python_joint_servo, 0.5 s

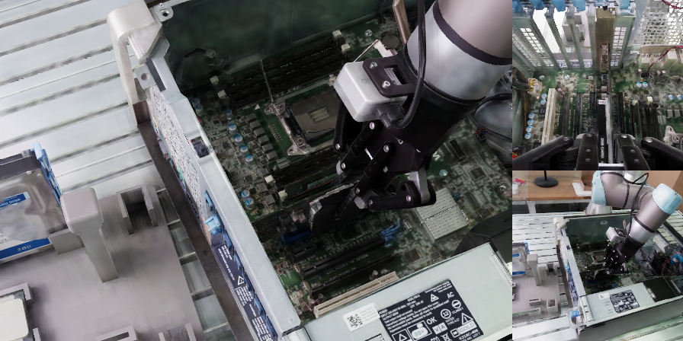R joints 71 -78 131 -154 -114 -112, 455 -126 79, 4 -45 -89, -100 -2 -4, 16. Camera 746 -337 765, -45 19 -88, 38 92 0
arm.servo_j([1.248, -1.363, 2.280, -2.695, -1.988, -1.947])
arm.gripper.move(0.016)

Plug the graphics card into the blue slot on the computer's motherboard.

arm.servo_j([1.248, -1.361, 2.280, -2.699, -1.989, -1.947])
arm.gripper.move(0.040)
